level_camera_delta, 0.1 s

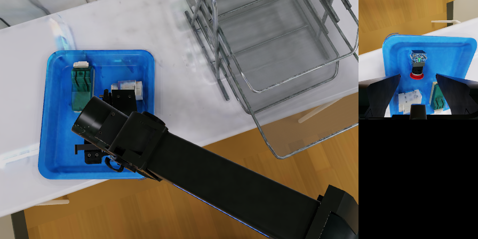R -118 658 99, -27 95 13, -96 -26 -8, 66. L -197 500 -98, -32 15 94, -95 3 -32, 86. Camera 749, 0 97 23, 100 0 0

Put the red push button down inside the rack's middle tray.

R500507497497500498501
